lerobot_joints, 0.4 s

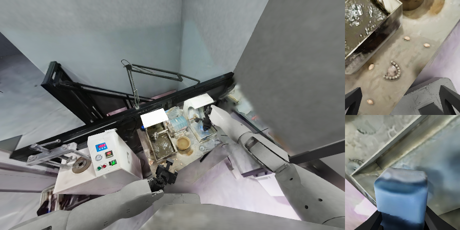R joints -44 -25 54 46 28 -27 79, 647 -245 127, -20 6 -98, 95 -23 -20, 38. L joints 5 50 -68 -118 61 23 -47, 305 80 150, 53 -23 -81, -40 -92 0, 89. Torso joints -108. Base. Camera 159 59 935, 63 -1 -78, 0 -100 1
{"right_j1.pos": -44.1, "right_j2.pos": -24.8, "right_j3.pos": 54.4, "right_j4.pos": 46.0, "right_j5.pos": 27.7, "right_j6.pos": -26.6, "right_j7.pos": 79.2, "right_grip.pos": 42, "left_j1.pos": 5.0, "left_j2.pos": 49.9, "left_j3.pos": -68.1, "left_j4.pos": -118.2, "left_j5.pos": 60.6, "left_j6.pos": 22.7, "left_j7.pos": -46.7, "left_grip.pos": 99, "t1.pos": -107.7, "forward.pos": 0.0, "left.pos": 0.0, "turn_left.pos": 0.0}

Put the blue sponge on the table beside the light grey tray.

{"right_j1.pos": -43.9, "right_j2.pos": -24.8, "right_j3.pos": 54.5, "right_j4.pos": 46.5, "right_j5.pos": 27.7, "right_j6.pos": -26.8, "right_j7.pos": 79.3, "right_grip.pos": 26, "left_j1.pos": 5.0, "left_j2.pos": 49.9, "left_j3.pos": -68.1, "left_j4.pos": -118.2, "left_j5.pos": 60.6, "left_j6.pos": 22.7, "left_j7.pos": -46.7, "left_grip.pos": 99, "t1.pos": -107.7, "forward.pos": -0.2, "left.pos": 0.0, "turn_left.pos": 0.0}
